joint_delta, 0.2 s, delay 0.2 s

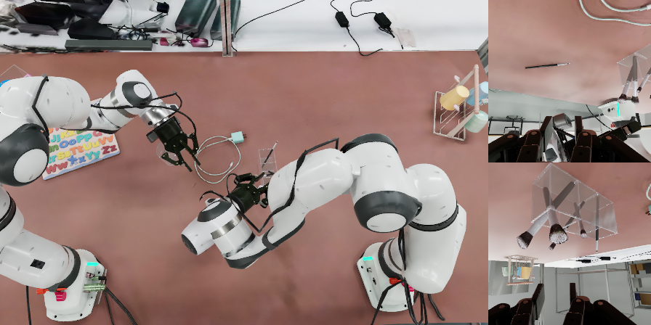R joints 57 33 29 -109 -57 75 -25, 256 -116 191, 67 -64 -38, 69 72 1, 35. L joints -25 17 -6 -123 -53 103 -36, 307 124 202, -64 -55 -54, 62 -78 5, 32. Camera -167 -20 1220, 43 -2 -90, -3 -100 1

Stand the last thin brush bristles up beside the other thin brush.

R430328529384550569417501 L470476480472526572566499
